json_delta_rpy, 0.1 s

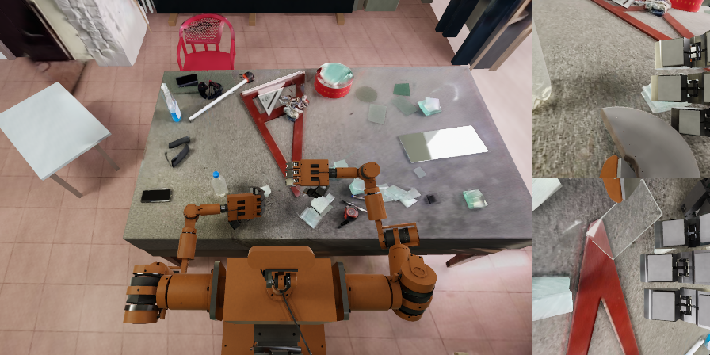R 517 -132 160, 21 -10 -97, -78 -62 -10, 33, tips -134 -52 132, -145 -103 127, -108 -120 125, -86 -144 112. L 468 151 40, 57 35 -74, 73 -63 26, 49, tips -131 57 132, -159 129 123, -115 139 127, -91 163 116. Camera -110 28 1374, 49 1 -87, 0 -100 -1

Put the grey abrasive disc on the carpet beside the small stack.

{"right": {"grip": 0.28}, "left": {"position": {"x": 0.3, "y": 0.1, "z": -1.3}}}
